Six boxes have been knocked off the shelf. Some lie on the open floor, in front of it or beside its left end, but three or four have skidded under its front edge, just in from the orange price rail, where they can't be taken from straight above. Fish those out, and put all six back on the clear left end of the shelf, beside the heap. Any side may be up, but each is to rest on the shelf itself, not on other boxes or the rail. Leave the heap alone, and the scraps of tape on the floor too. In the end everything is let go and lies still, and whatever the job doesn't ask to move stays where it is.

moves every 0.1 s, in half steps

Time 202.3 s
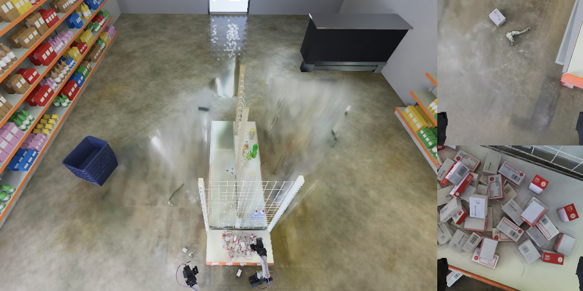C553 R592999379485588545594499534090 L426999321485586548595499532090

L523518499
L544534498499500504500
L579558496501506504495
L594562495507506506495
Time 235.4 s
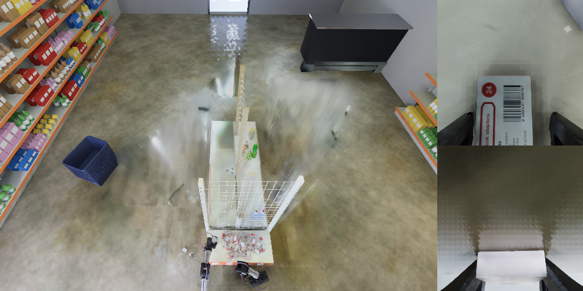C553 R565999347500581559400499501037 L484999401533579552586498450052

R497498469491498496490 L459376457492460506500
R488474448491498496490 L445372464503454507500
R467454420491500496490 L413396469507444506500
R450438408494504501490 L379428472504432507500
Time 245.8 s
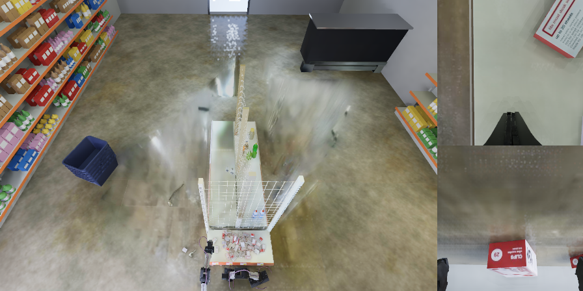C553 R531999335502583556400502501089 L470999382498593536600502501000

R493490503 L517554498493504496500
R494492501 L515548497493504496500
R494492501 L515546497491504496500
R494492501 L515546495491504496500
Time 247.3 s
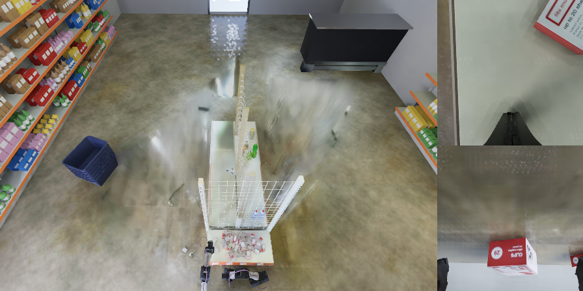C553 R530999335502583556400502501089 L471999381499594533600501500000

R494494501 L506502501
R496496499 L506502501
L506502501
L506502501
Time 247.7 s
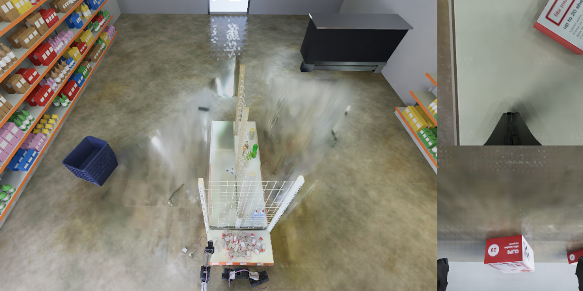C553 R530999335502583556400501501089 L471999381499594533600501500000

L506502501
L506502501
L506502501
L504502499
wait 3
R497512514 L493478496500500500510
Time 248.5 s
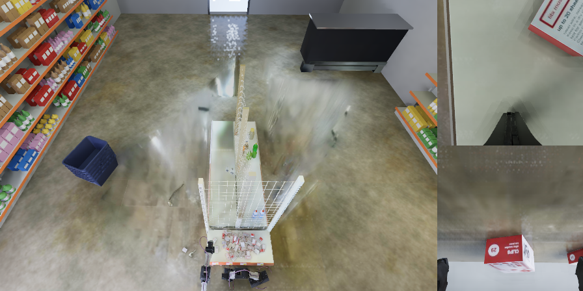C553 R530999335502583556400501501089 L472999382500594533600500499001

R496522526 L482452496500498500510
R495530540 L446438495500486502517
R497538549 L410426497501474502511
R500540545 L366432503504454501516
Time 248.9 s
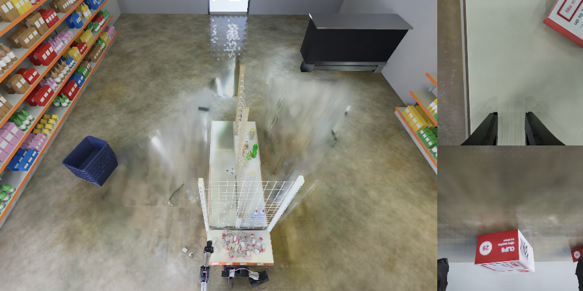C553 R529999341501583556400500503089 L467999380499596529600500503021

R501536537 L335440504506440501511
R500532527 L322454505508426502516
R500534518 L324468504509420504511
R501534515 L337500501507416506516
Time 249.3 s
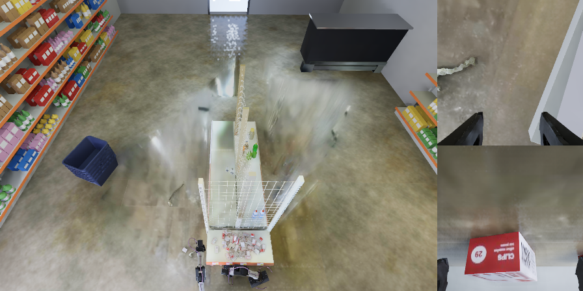C553 R529999344501583556400500501089 L440999382489595530593499536041

R503536515 L345534494503414505510
R502530511 L351568487499414504515
R503526507 L350578483499416504511
R505520505 L356568491503424507515
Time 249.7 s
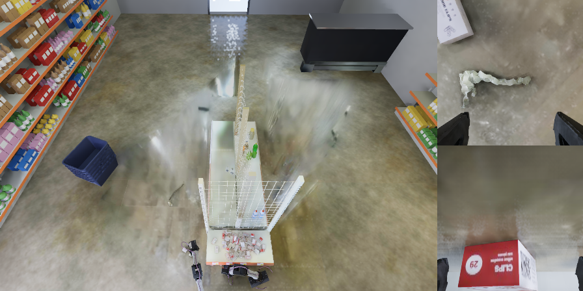C553 R528999345501583556400500501089 L419999379480596519573501569060

R505520503 L363554497506432508509
R505520503 L384542504508448510505
R505520503 L400536505508460510500
R505520503 L423530504506474508500
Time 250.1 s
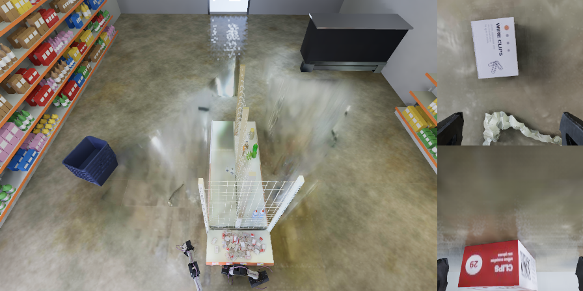C553 R528999346501583556400500501089 L404999379475596515555501584067

R505520503 L439526506504482507500
R505518503 L456510504504488507500
R504512501 L466496504504490507500
R502508499 L473486502504490507500
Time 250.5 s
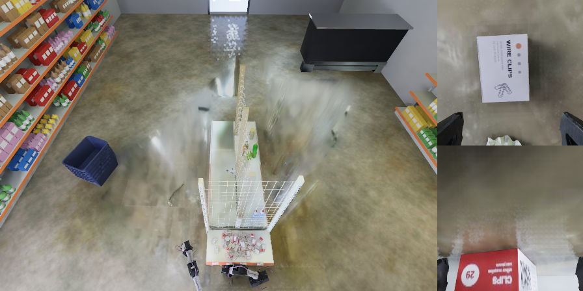C553 R528999346500582557400500501089 L401999380474596515553501585067

R505508497 L475484502503490507500
R507508497 L475484500503490507500
R507508497 L476486498503492507500
R507508496 L477490493501492506500
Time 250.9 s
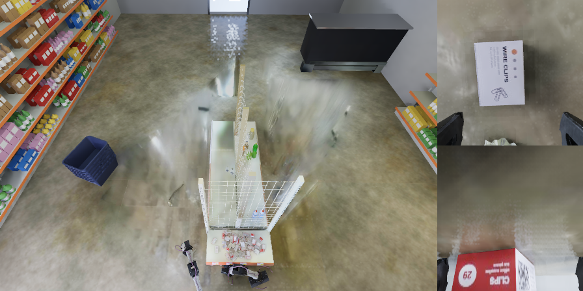C553 R528999346500582557400500501089 L400999381474595516552500585067

R507506496 L479490493501492506500
R507506496 L479490493501492506500
R509508496 L477490493501492506500
R507506496 L477490493501492506500
R507506496 L479490493501492506500
R509508496 L478490491501492506500
R509508496 L477490493501492506500
R507506496 L480490491501492506500
R509508496 L480490491499492506500
R509508496 L480490491499492506500
R507506496 L480490491499492506500
R507506496 L478490491499492506500
R509508496 L480490491499492506500
R507506496 L480492491499492506500
R507506496 L481492492501492504500
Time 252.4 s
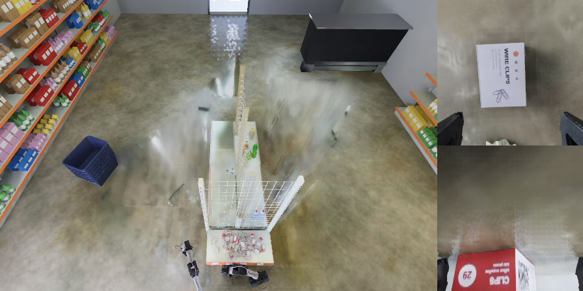C553 R528999347500582557400499501089 L400999381473595516552501585067

R509508496 L481492492501492504500
R509508496 L483492492499492504500
R507506496 L483492492499492504500
R507508496497500497460 L474504498499494504508
R509510496497500497460 L462516503501494504508
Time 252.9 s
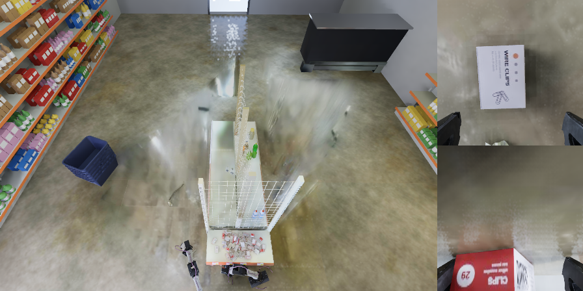C553 R528999347500582557400499501070 L399999381473595516552500586070

R510510494497500497460 L458528504499494504505
R512510495497500495460 L459538501497494503500
R512510495497500495460 L465532500
R512510493497500495462 L471526499
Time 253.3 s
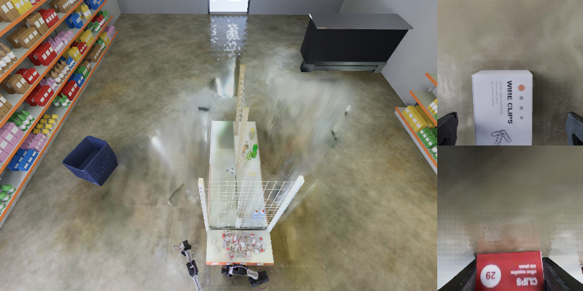C553 R528999347500582558400499501039 L395999383472595516549500587075

R512510493495500495462 L478516497
R512510493495500497462 L482512496
R512510493495500495490 L485512492
R512510493495500495490 L483514492
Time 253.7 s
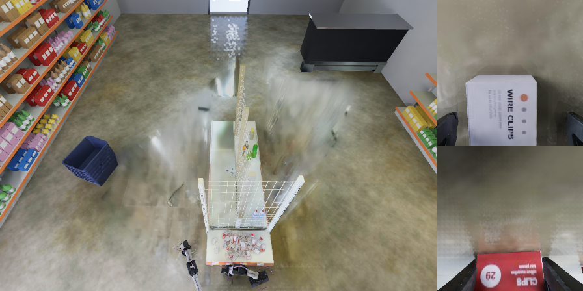C553 R528999347500582558400499501039 L395999383472595515549501587075

R509492471495500497490 L483508494
R506472450495500495490 L482502498
R498450421495500495490 L482502496
R483428397 L482502496
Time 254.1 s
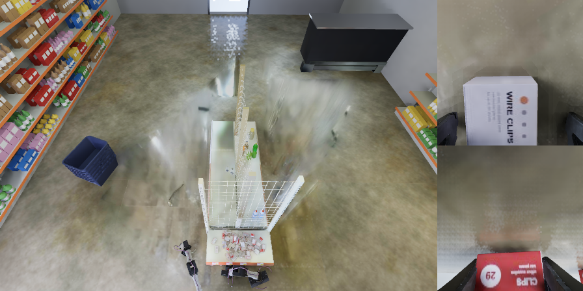C553 R528999340502582557400503499039 L394999383472595515550500587075

R461404388 L483502494
R452392388497508505490 L483502494
R457382404498512501490 L483502494
R468376418497514497490 L483502494
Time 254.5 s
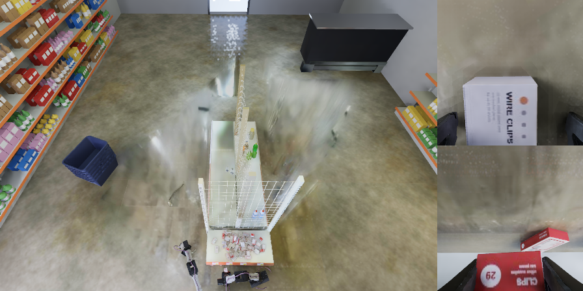C553 R515999323497582556400498497039 L394999384472595515550500587075

R477364460497514493490 L483502494
R481354492496514491490 L483502494
R484348531496514491490 L483502494
R486348560496512493490 L483502494
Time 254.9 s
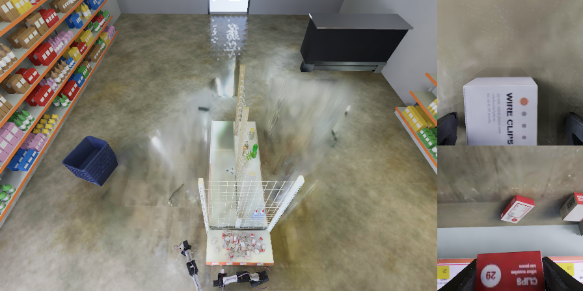C553 R506999321500583555400498503039 L394999384472595515550500587075

R492356586496510493490 L485502494
R494364595496506491490 L487502493
R494396593496502491490 L487502493
R496424587496498491490 L487502493
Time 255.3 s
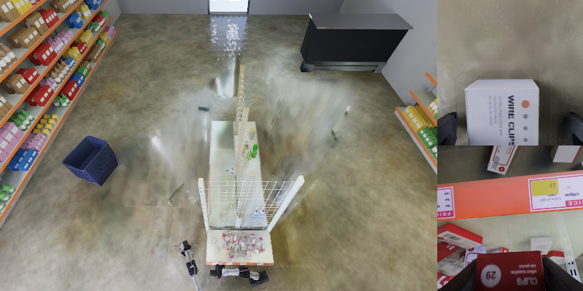C553 R500999339503584555401496510039 L394999384472595516549500587075

R506484578496496491490 L487502493
R510530572494496490490 L489502493
R507568557494496490490 L489502493
R502586546495496495490 L489502493
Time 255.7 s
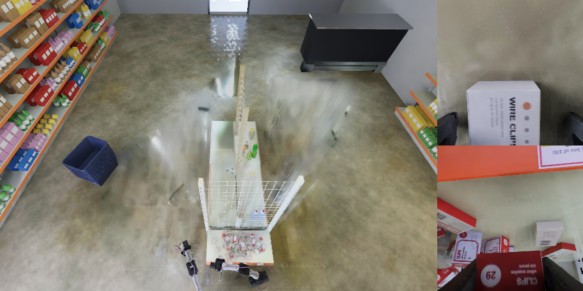C553 R502999352507584554401501512039 L394999384472595516549500587075

R498582526497496497490 L491502494
R493568513496496501490 L491502494
R487548503497496505490 L493502494
R490538500499498506490 L495502495
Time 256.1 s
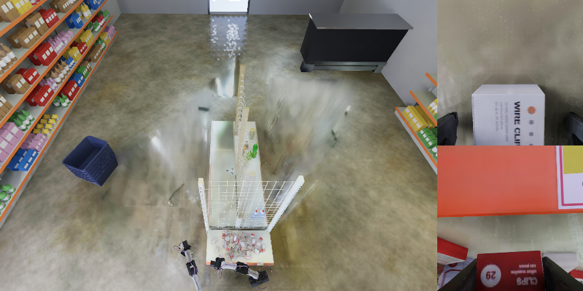C553 R502999355508584553401502510039 L393999383471594515549501587075

R495534497 L497502495
R497534497 L499504496
R499532496 L499504496
R501530496 L499504496
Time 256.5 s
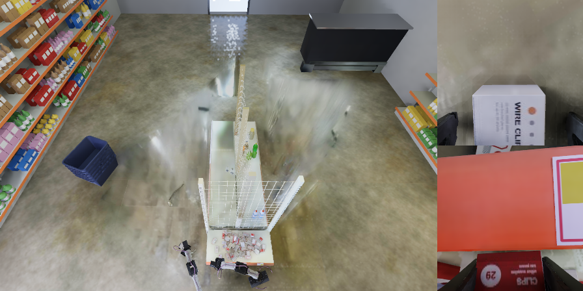C553 R501999355506584553401501510039 L393999383471594515549501587075

R503520495 L499504496
R503512495 L499502496
R506512493 L499504496
R506512493 L501504496
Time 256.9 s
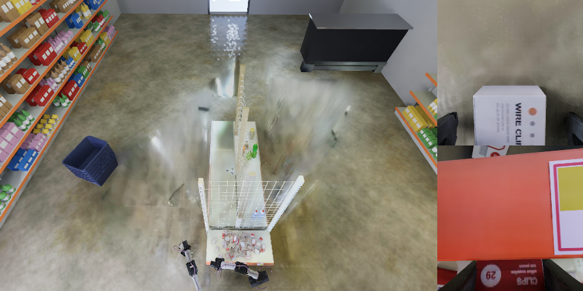C553 R501999356506584554401500510039 L392999383471594515549501587075

R508512494 L501504496
R506512493 L501504496
R508512494 L501504496
R506512493 L501502496
R508512494 L501504496
R506512493 L501504496
R508512494 L501504496
R508512494 L501502496
R508512494 L501502496
R508512494 L501502496
R508512494 L501504496
R508510492 L501502496
R508510492495498497490 L501502496
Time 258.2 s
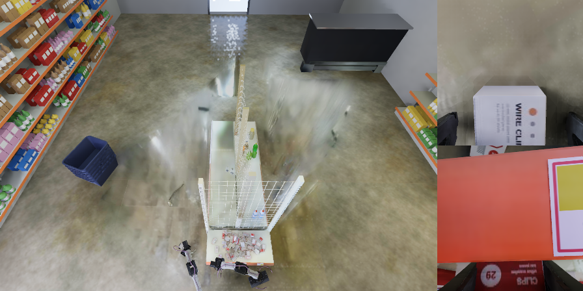C553 R501999356505583555401499510039 L392999383470594515549501587075

R508510492495498497490 L501502496
R508510492495498497490 L501504496
R508508492495500497490 L501502496
R508508492495500497490 L501502496
R508508492495500497490 L501504496
R508508492495500497490 L501504496
R508508492495500497490 L501502496
R508508492495500497490 L501504496
R508508492495500497517 L501504496500500500494
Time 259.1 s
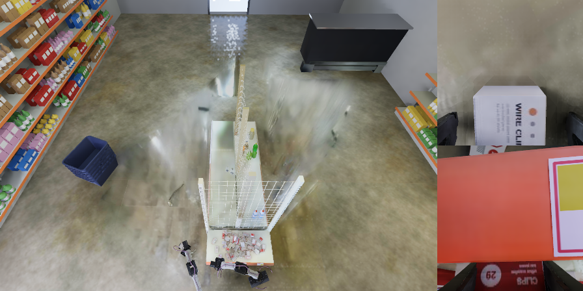C553 R501999356505583555400499510039 L392999383470594515549501587074

R508508492495500497517 L501506496500500500494
R508508492495500497516 L501506496498500500488
R504508493 L501506494499500498488
R503484488 L504506493499500498488
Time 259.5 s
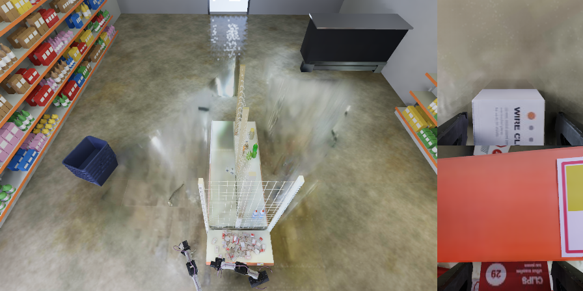C553 R501999356506583555401501510055 L392999384470594516549501587059

R502460482 L504506493497500497488
R501436461 L504506493497500497488
R497412444496498501500 L504506493497500497488
R489414415501496504500 L504506491497500497488
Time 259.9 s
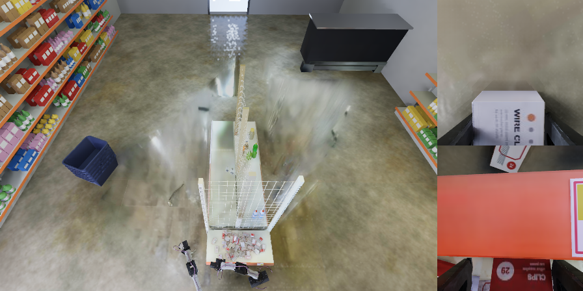C553 R503999353510585551401506510055 L392999384470594517549500587043

R478418392506494510500 L506506491497500497488
R480446382507496512505 L506506491497500497488
R485474381507498512505 L506506491497500497488
R500504414509500512514 L510474492497500497494
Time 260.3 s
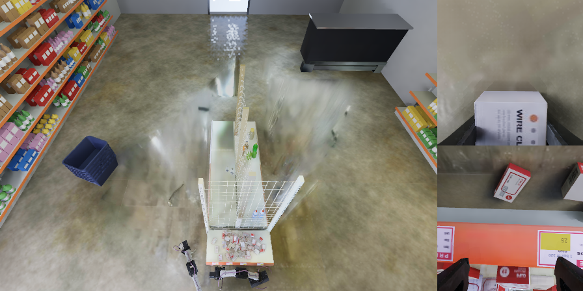C553 R501999331507585552400506503062 L392999384469594517549500587038

R513532444510502511511 L514442491497500497494
R521570480510502511516 L541412491497506497494
R509588504509500514511 L565380493499512498504
R487596522510498519515 L597358506504526499500
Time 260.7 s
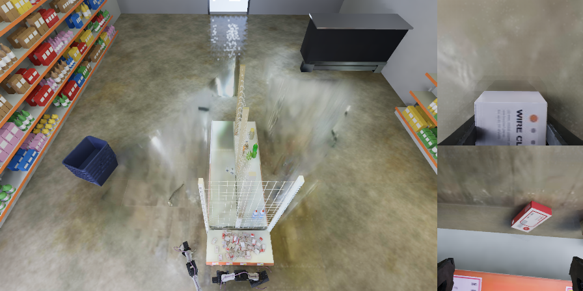C553 R509999325509585552400509502080 L395999378472596510549505587038

R468596530510498519509 L620342530512542503500
R457576541510498519505 L638346541516556502500
R455556551510496519500 L645360540518562500500
R459532552510496517500 L644372534517566498500
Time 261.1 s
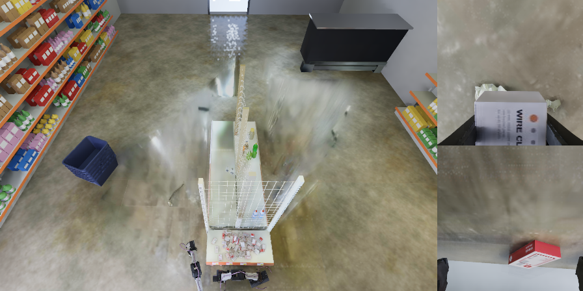C553 R510999329508585552400508503089 L414999378475596515568507573038

R463518551511496515500 L641376531517568498500
R467502535512496511500 L641370531517572496500
R474492525512496509500 L643366528517574496500
R478486515513496507500 L649366523516572493500
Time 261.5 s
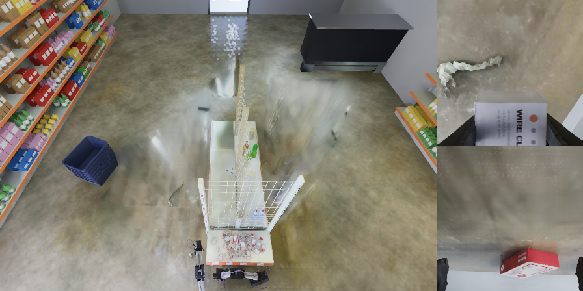C553 R508999333505585552400504502089 L435999379482596523588505546038

R480484514513496507500 L653372513512572493500
R482484514513498507500 L652394507510564494500
R485484513511498505500 L649408504508558494500
R483482512511498505500 L632436508510548492500
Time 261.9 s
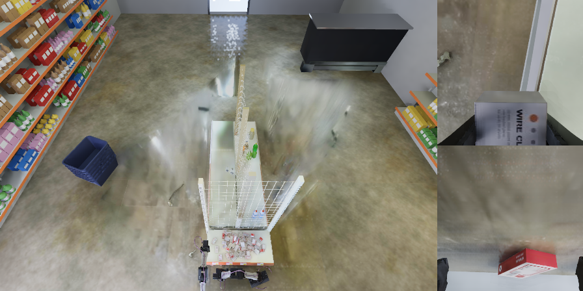C553 R507999333504585552400504502089 L459999379492596526599504512038

R483482512511498505500 L614456513512538491500
R483482512511498505500 L581476515514524491500
R483482512511498505500 L556494517514514491500
R483482512511498505500 L535502516514508491500
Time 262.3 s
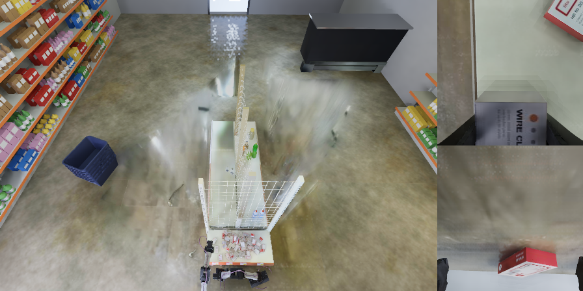C553 R507999334504585552400504501089 L469999379496596527600504501038

R483484510511500507500 L528504519514506493500
R484486508507500506500 L524506520512504493500
R485490505505500505500 L524506520512504493500
R487492503 L525508518510504492500
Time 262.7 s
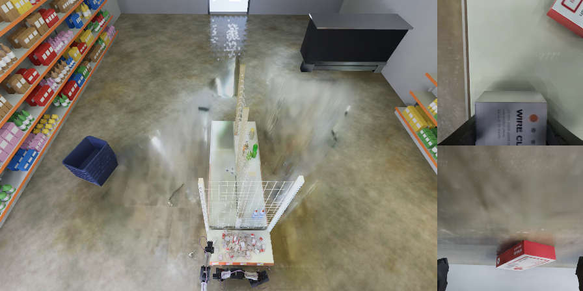C553 R507999335503583555400503501089 L469999380496596529600503501038

R487492501 L523508516510504492500
R489494502 L524504512508504494500
R488494499 L523502507506504493500
R488494499 L522502503504504493500
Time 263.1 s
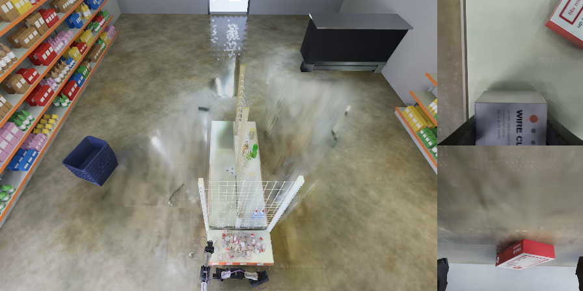C553 R507999335503583556400503501089 L469999381497595532600503501038

R488494499 L522502503502504492500
R489494502 L522502501501504494500
R489494502 L522502501501504494500
R492494500 L522502501501504494500
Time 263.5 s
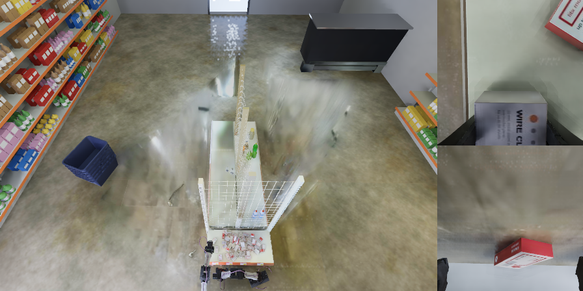C553 R506999335503583556400503501089 L469999381497595532600503501038

R492496500 L522502501501504494500
R492496500 L520502501501504494500
R492496500 L522502501501504494500
R492496500 L520502501501504494500
R492496500 L520502501501504494500
R494496501 L521502499501504494500
R494496501 L521502499501504494500
R496498499 L519502498501504494500
L519502498499504494500
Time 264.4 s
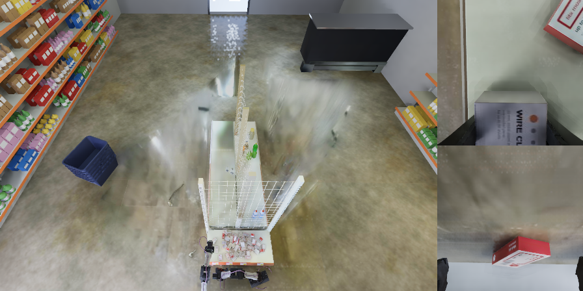C553 R506999335502583556400502501089 L469999382497594533600503501038

L519502498499504494500
L519502498499504494500
L519502498499504496500
L519502498499504496500
L519502498499504496500
L519502498499504494500
L519502498499504494500
L517502498499504496500
R497510514 L517502498499504496517
R496520528504500501500 L517502498499504496517
R495528540 L517502498499504496512
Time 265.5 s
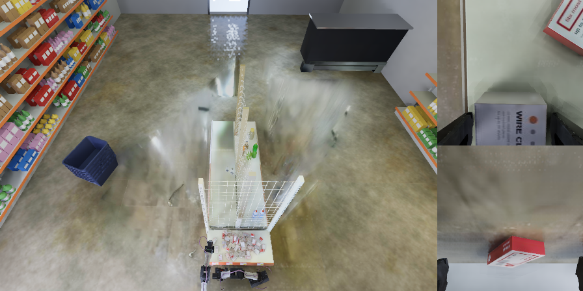C553 R504999336501583556400500501089 L469999382497594533600503501053

R500534551 L517502496499504496500
R502528552 L516474493499504496500
R500518545 L516446492
R497512530 L515400481501500496500
